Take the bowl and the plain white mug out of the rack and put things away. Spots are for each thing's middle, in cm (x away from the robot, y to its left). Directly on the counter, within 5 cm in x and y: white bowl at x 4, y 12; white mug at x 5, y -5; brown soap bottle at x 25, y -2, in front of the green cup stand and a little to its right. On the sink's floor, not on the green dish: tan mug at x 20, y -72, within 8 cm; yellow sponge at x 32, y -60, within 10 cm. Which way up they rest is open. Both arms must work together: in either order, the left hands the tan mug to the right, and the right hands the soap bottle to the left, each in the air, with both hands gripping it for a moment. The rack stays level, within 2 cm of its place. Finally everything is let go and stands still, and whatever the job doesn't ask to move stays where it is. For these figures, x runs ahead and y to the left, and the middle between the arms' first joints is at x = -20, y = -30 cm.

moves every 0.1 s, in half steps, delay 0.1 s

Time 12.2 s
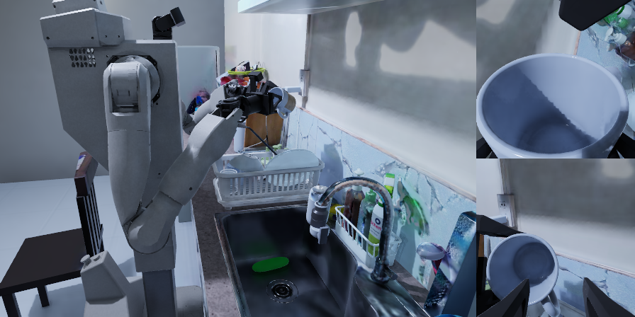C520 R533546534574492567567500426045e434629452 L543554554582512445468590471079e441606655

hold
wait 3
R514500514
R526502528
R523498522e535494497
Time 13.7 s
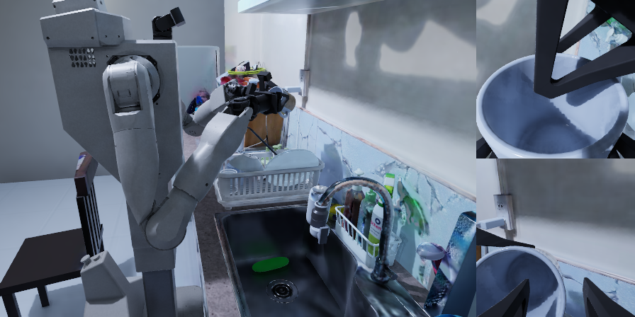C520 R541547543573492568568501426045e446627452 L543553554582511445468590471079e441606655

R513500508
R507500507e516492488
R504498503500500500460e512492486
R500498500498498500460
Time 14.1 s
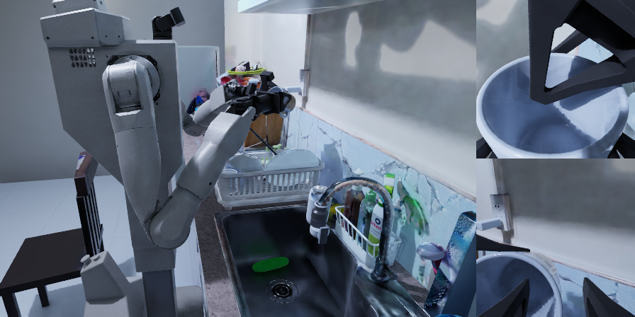C520 R543547544574492567568501426039e448627452 L543553554582511445468590471079e441606655

R500500498498500500469
R503502496498502498481
R503504496498502500482
R503502496498502500482
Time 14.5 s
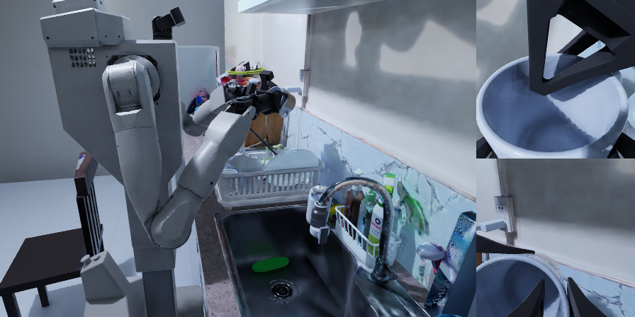C520 R543546545573491568568501427019e449626451 L543553554583511445469591471079e441606655

hold
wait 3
L500500500500500500514
L500500500500500500512
L500500500500500500511
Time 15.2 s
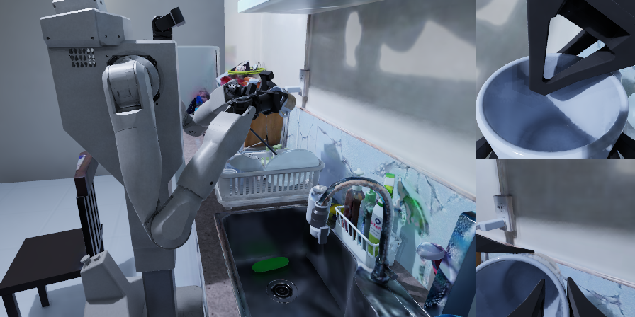C520 R543547545573492568568500427016e449626451 L543553553582511444468590471082e441606655

R498498502502498500487
R498496502502498500487
R498496502502498500487
hold
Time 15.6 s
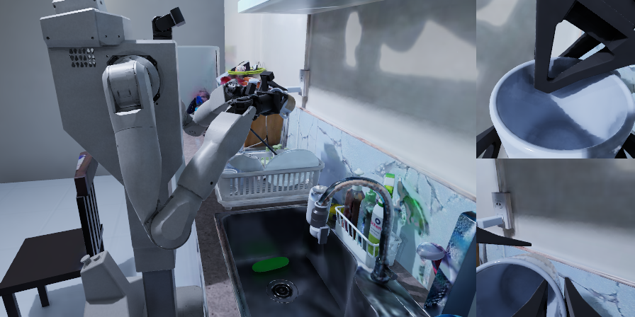C520 R543547544573493568568500427014e449626450 L543553553582511444468590471089e441606656

R513498478 L480498515
R529500456 L458496528
R536508434498506502490 L450496535493500507500
R532522430495508507490 L456512528486500516500
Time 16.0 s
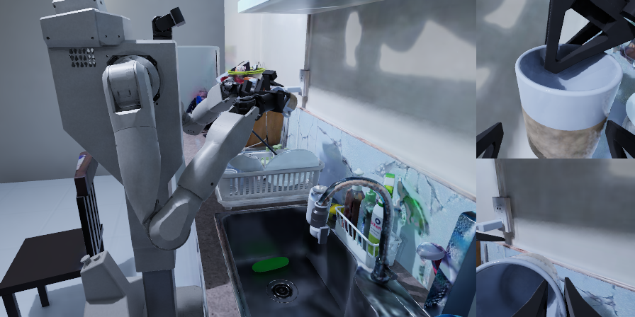C520 R547546539573492568568500427014e449625447 L538549557583508445471591470089e438606657

R496528445496506514490e469486449 L466524511474500523500
R479534448494508515490e459488450 L473528504470498526500
R467538451491508517490 L478526501466498527500
R467540449493510519490 L480520499466498527500
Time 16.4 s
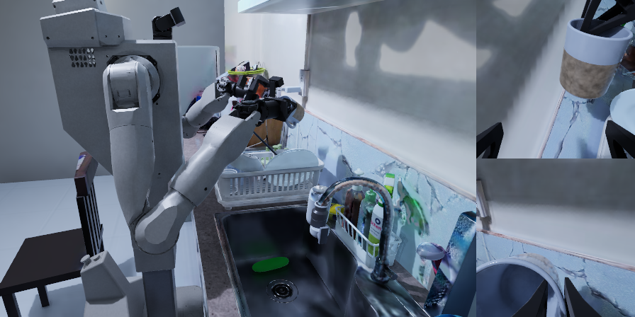C520 R548553526578502562562503422014e443622438 L533550561583509445462580455089e429610656

R466540453493510519490e450486456 L478518499466498527500
R466538455495510520490e453478445 L478518499466498527500
R467536451491510519490 L478516501466498525500
R469538447491512517490 L480518499466500525500
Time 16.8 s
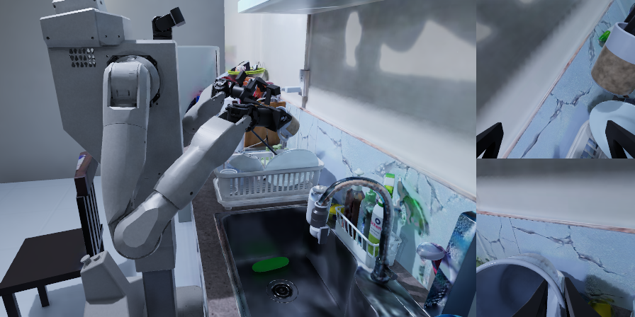C520 R543562515582517555554508416014e433620431 L530551563584509446452561437089e424619645

R466540455495510518490e450476454 L480518499466500525500
R468544457495508520490e451466444 L480516499466498525500
R470546453491508519490 L478514499464498525500
R477544450491510517490 L478512497464500525500
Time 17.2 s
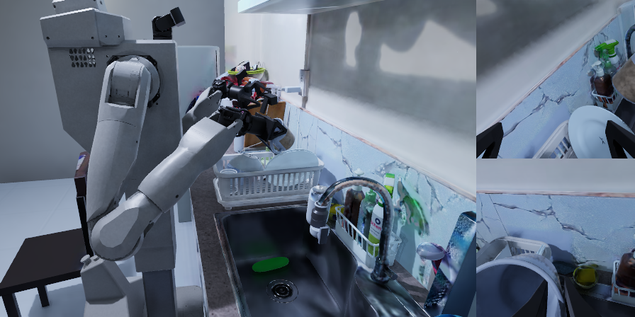C520 R538570504583530546546510412014e423616423 L527553565584510446447537424089e418626632

R476550458495510518490e454466455 L478514499464500525500e470528429
R475552462495508520490e458454443 L478512499464500525500e471518451
R478554456491508519490 L480512497473500520500
R482554455491510517490 L484512498479500517500
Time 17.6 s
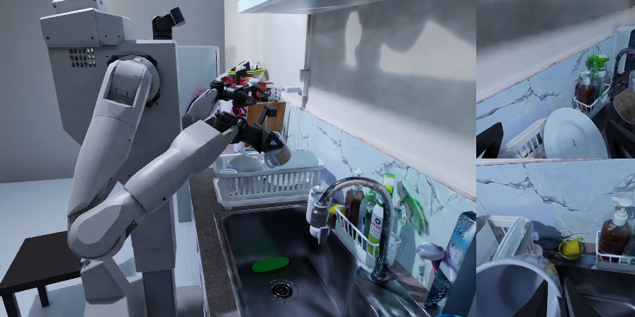C520 R534580494582543538537511408014e415610416 L523553566584509446445509417089e413631621

R485558461496510516490e464456456 L490510497490502511500e490488543
R487562464498508516490e470442445 L493510493499504504500
R490564458494508515490e474436440 L497508493
R492564454491508517490 L495506493e497488536
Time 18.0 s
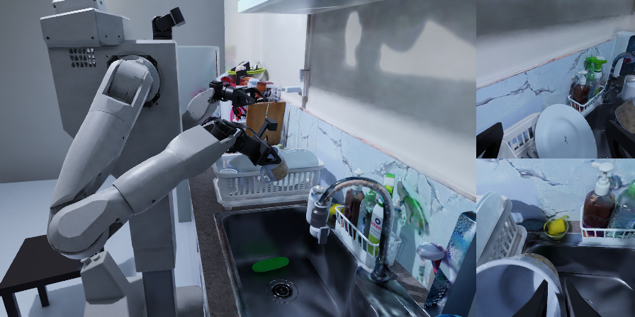C520 R532590485580552530529511405014e409604409 L522554566584511446446501416089e411629626

R495564465496506516490 L495506493e497482546
R497562467496506514490e491454462 L495508493
R499562465496508514490e499442453
R497566465494506513490e505440452 L501498496e504480545
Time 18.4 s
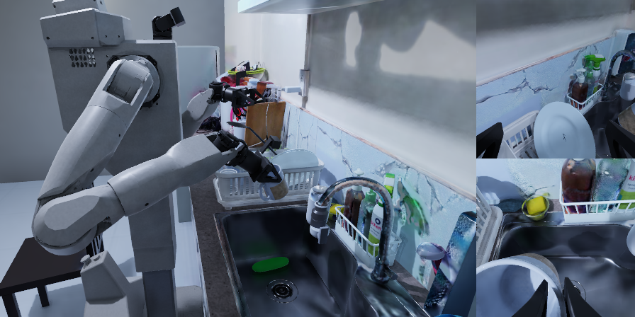C520 R531603477576561523521510403014e405597404 L522556566583512445445501417089e411627632

R499568465494506513490 Le505472561
R499564465494506513490
R501564468496508514490e507472479 L501500504
R501562468496508512490e514466476 Le505474551
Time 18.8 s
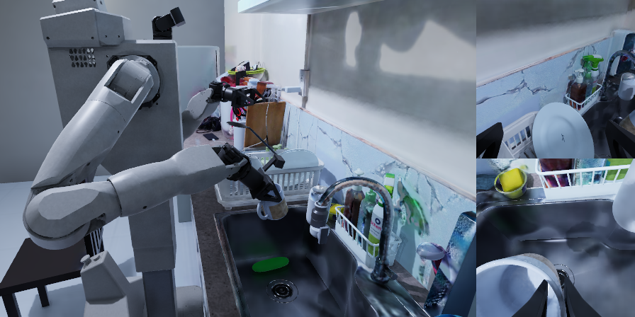C520 R531616470571569516515508401014e405590398 L521555566582511445444501417089e411624638

R501560468494506511490 Le504464567
R503560464494506511490
R501562468496506514490 L503500507
R503560466496508512490e516488490 Le505470549
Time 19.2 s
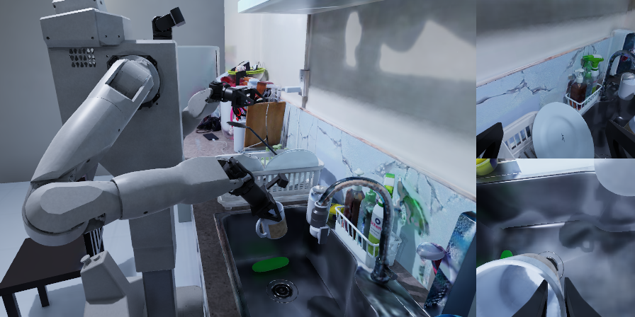C520 R531629463565575510509505401014e407586395 L521555566583511445444501417089e412621645

R507556467496508512490e520486489 Le507460564
R507554467496506512490 L498502502
R509554465495506509490 L503498508
R509556469497506510490 Le506468545
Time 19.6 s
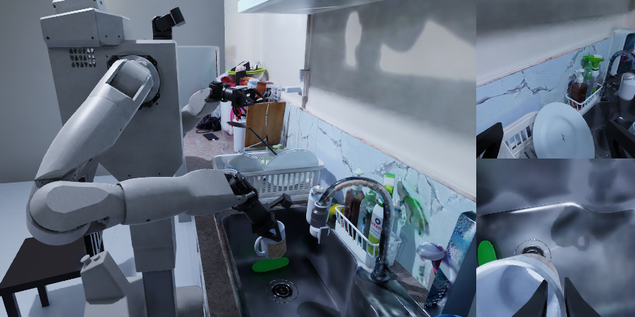C520 R531642456559581504503503400014e409585394 L522555566583511445444501417089e413617651

R508560471497506510490 L498502498e506458555
R510560473497506508490e520506503
R513558478497504506490e520508503 L503498507
R513558480497504504490 Le507472533
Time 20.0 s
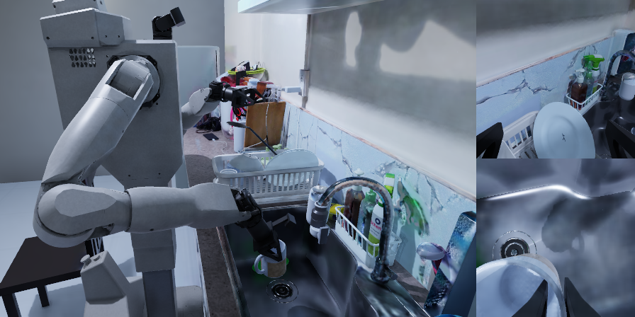C520 R531655450552585499498500400014e411587395 L522555566583511445444501417089e413612657

R515558482 L499502496e508464544
R516560486500502500490
R513566494 L503496505
R515562496
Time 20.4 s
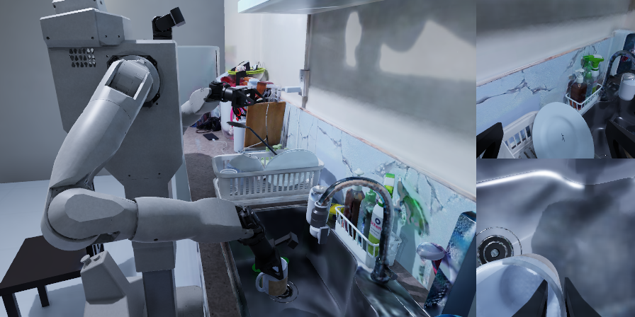C520 R532669446550586496497498400014e413590397 L522555566583511445444501417089e414609661

R514534500 Le506472531
R514526500 Le505468535
R514530502 L501502504
R512534500 L501498504
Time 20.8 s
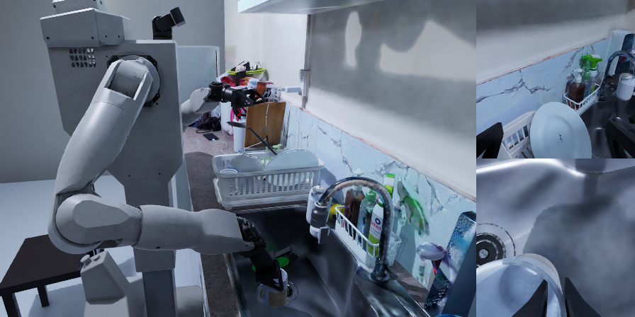C520 R533678445550586497497498400014e414594400 L521556565582512444444501417089e415606664

R510524501
R509516505 Le503480519
R511512506 Le503478523
R512512502
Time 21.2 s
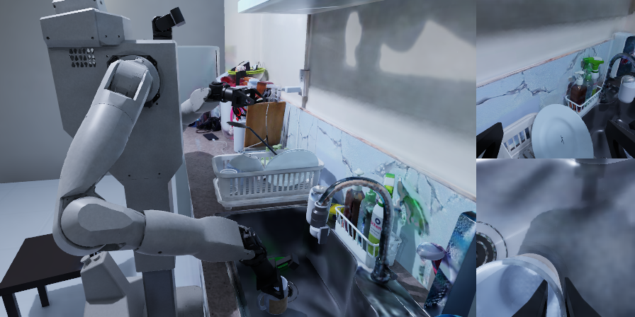C520 R533683444550587497496498400014e415596402 L522555565583510445445500417089e415605665

R508512503
R507510505
R507510505
R509510505 Le504486515
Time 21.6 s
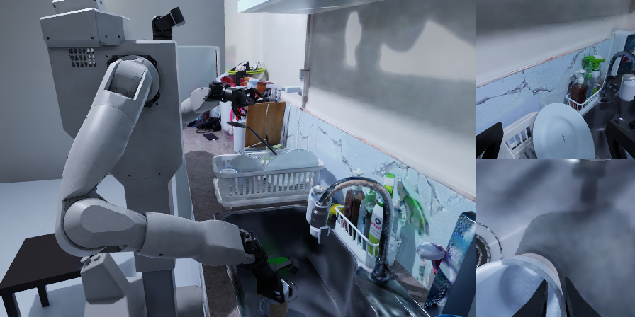C520 R533687443550586496496498400014e416598403 L522555566583511445445501417089e415603667

R507504505 Le504484515
R507498507502498498522
R507496507502498498522e499508508
R507496505502498500519e499508508
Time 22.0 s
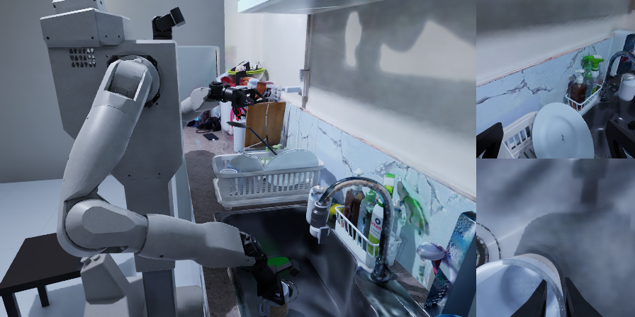C520 R534688443551586497496498400024e416599404 L521555565583511445444501417089e416601669

R501500506
R495504507
R495504505
hold
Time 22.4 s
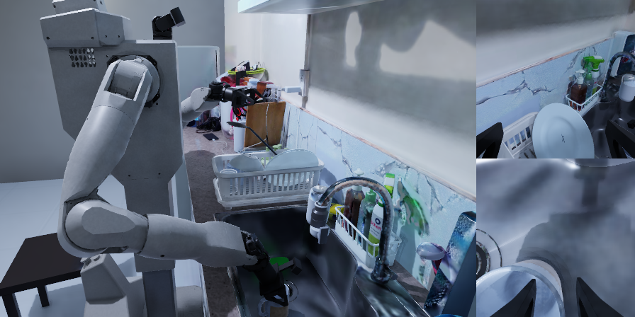C520 R535687443551586497497499400034e416599404 L522555566583511445445501417089e416601669

hold
hold
hold
hold
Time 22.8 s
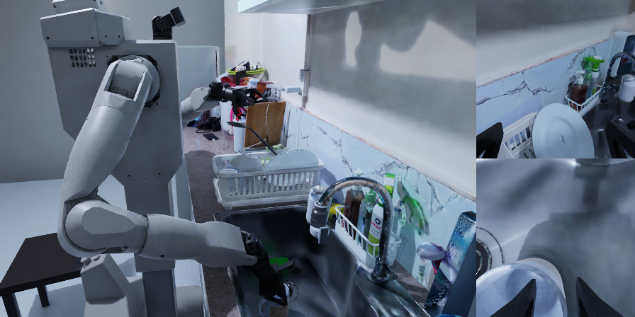C520 R535687444551586498497499400034e415599404 L522555566583511445445501417089e416601669

hold
R496466499
R492432499
R492402513497500492500
R491396523496500485500
R487420547501498480507
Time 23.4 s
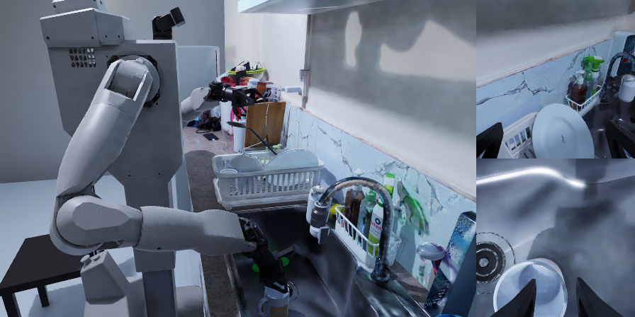C520 R536673445554584497496499400034e413595401 L522555566583511445445501417089e416601669

R486442555501498480507e464508511
R489456551499500480508e467520519
R492454553501502478505
R503446551499500476506
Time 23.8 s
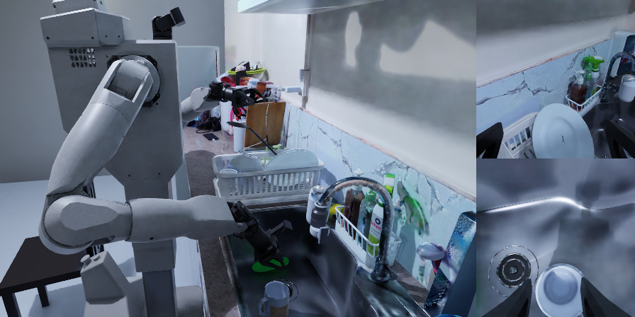C520 R534660455566575498497500400043e408596402 L522555566583511445445501417089e416601669

R507446548498500475505
R513446546499500476507
R515446549501498476505e487532531
R526440544500498474507e491536535
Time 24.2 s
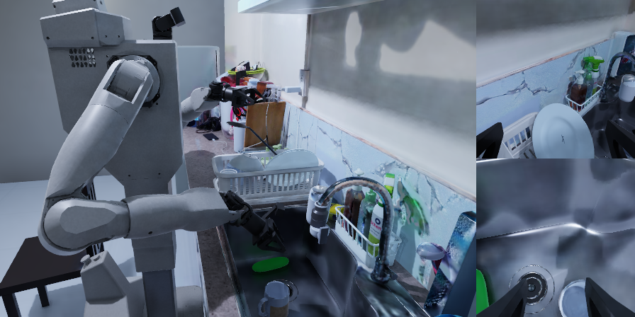C520 R535650464577563497497499400050e405598405 L522555566583511445445501417089e416601669

R530442543502500474505
R536442542502500474507
R541442540500500474505
R545440537500500472507e515538537
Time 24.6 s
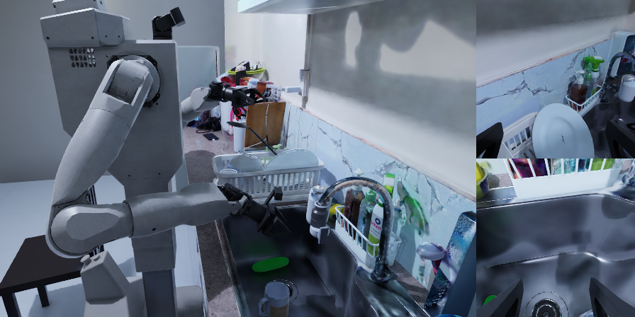C520 R541640472587549498498499400058e405605411 L522555566583511445445501417089e416601669

R545442537502498472505e514540542
R543448537502498474507
R545452535501498476505
R557452526501498476509
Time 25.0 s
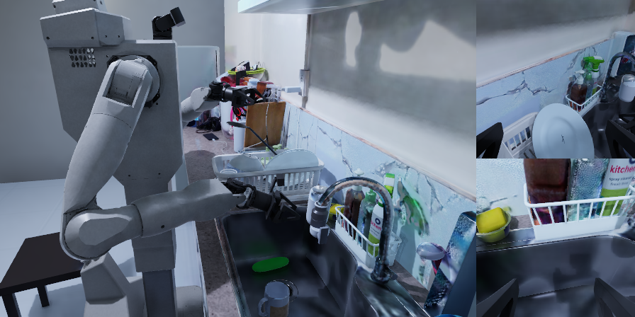C520 R549630480594533499499500400065e409611417 L522555566583511445445501417089e416601669

R564454519501498476507
R572464508499498480510e546526531
R572472502498498484507e546524529
R546486501501500490500
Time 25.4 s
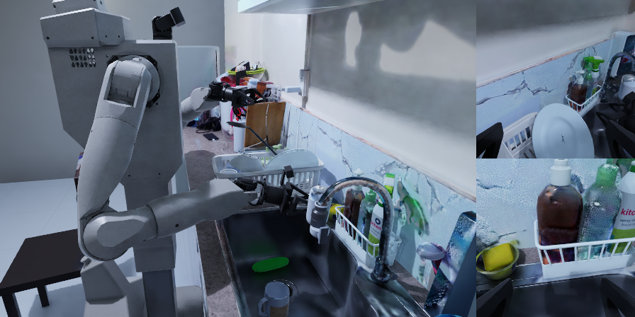C520 R561622483598519502502499400076e417615421 L522555566583511445445501417089e416601669

R541488498501500492507
R541492498501498492507
R543494494499498494505
R533490495499498494500
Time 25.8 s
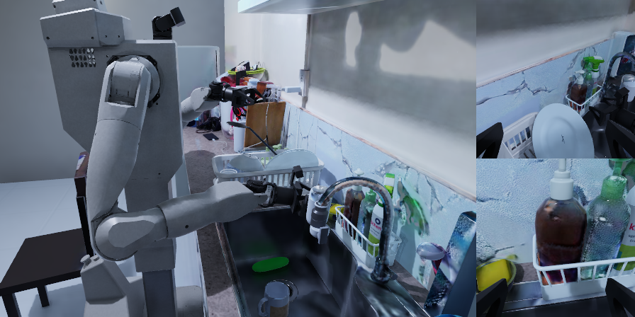C520 R569621483599515503503500400084e423617424 L522555566583511445445501417089e416601669

R527490498499498494506
R523494497501500496506
R521496497501500496500
R519494497
